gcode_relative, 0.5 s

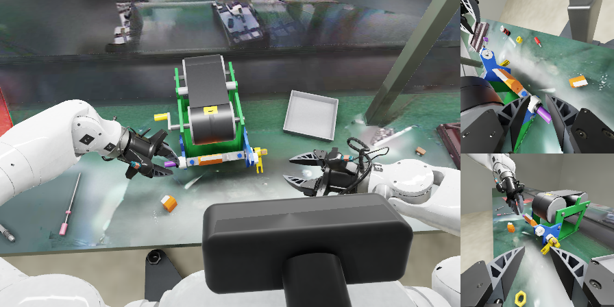R 360 -127 170, 42 81 -41, 89 -46 0, 46. L 412 177 124, 0 -62 -79, -51 67 -53, 37. Camera 11 48 872, 50 -3 -87, -5 -100 0

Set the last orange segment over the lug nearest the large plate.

T1 G91 G1 X0.0 Y0.0 Z0.0 A0.0 B0.0 C0.0 S46.6
T2 G91 G1 X-23.9 Y-13.7 Z-38.9 A20.4 B-9.3 C-27.9 S37.8
